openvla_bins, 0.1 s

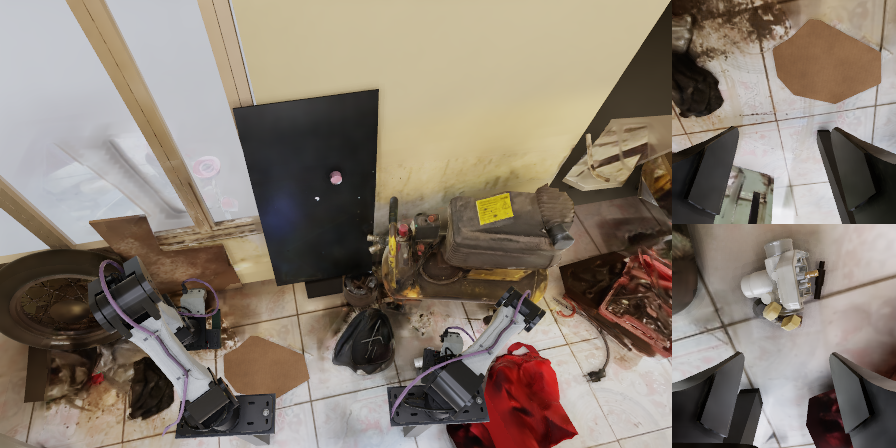R 319 465 1270, 1 7 100, 99 11 -2, 83. L -370 322 1136, 2 15 99, 100 -5 -1, 87. Camera 1443, -2 -54 -84

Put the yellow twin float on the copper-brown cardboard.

128 130 132 129 129 135 239 128 128 128 128 128 128 255
